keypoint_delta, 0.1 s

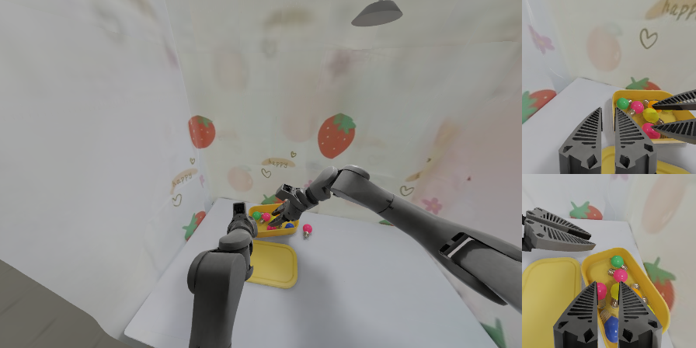R 57 531 465, -51 82 27, 32 -11 94, 50. L -69 512 447, -5 59 80, 99 -5 10, 29. Base. Camera 607, 0 53 85, 100 0 0

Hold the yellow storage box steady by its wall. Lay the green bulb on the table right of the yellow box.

R471492538514510482504507494 L512502511503504499494504497 B500500500
